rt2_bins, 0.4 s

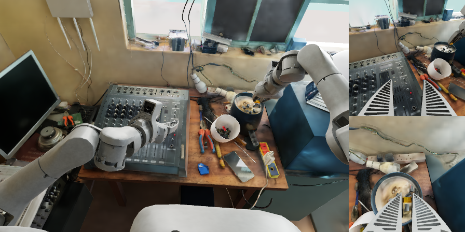R 745 -336 199, 46 -6 -88, -12 -99 0, 21. L 519 71 280, 76 -31 -57, -38 -92 -1, 69. Camera 1 36 888, 66 1 -75, 5 -100 3

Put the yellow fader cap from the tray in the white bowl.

0 100 162 130 128 116 145 232 128 128 128 128 128 128 106
